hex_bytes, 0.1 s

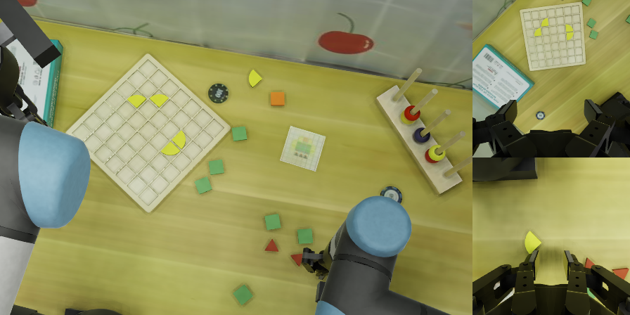R 166 967 26, -4 98 -18, -98 0 18, 32. L -271 681 226, 2 100 0, 64 -1 -77, 85. Camera 1012, 0 97 23, 100 0 0

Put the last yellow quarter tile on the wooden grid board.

8137E18268077FE7D79EA800800800800800800003
